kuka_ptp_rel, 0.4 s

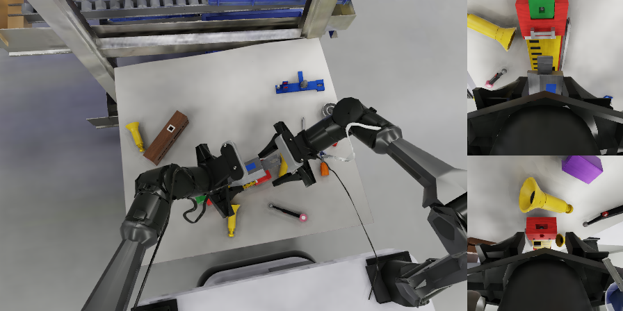R joints 15 111 -74 52 67 -113, 307 -41 52, -18 70 -69, -97 -24 2, 63. L joints -24 94 -64 -38 50 76, 293 56 84, 11 -56 -82, 98 19 0, 44. Camera 161 84 750, 27 -6 -96, -19 -98 1

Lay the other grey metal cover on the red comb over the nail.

R: PTP_REL {A1 0.07, A2 0.02, A3 -0.08, A4 -0.10, A5 -0.01, A6 0.17}
R: GRIP(62.2)
L: GRIP(0.0)
